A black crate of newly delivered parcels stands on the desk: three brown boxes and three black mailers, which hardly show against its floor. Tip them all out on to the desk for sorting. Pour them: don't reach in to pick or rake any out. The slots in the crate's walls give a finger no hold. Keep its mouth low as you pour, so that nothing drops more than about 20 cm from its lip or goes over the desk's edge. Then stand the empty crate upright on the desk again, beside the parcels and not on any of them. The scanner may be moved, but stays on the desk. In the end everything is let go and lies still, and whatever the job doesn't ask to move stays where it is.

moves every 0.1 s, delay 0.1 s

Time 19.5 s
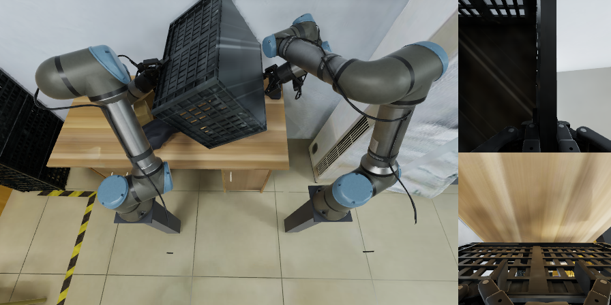C564 R530695427425566501498499400087 L441652426580444520442418502016

R523487500500500499500 L522496500499500497490
R523487500 L521495500499500497490
R520488500500499499500 L519496499
R518489500 L517496499
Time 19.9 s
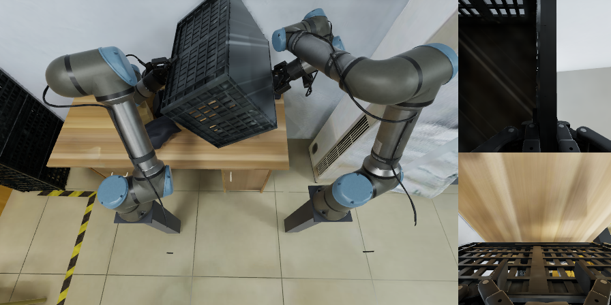C564 R539691427426568501498499400088 L450651426579442520440420502016

R513492500 L512497500
R509494500 L509499500499500498490
R504495500 L504499501
R501496500
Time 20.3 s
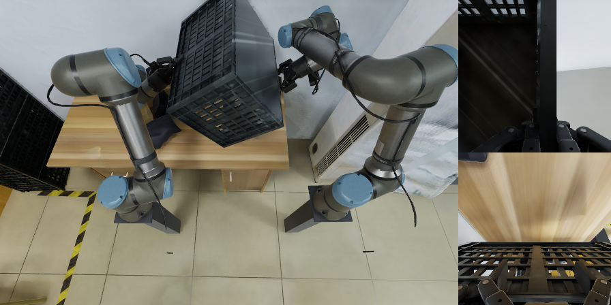C564 R544689427427568501498499400088 L454650426578441520440420502016

R498497501
R498498501
R498498501
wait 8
R495498500501500502500 L498495501499501501490
R490498500501500503500 L496489501499501503490
R480497500501500507500 L492476501500500507490
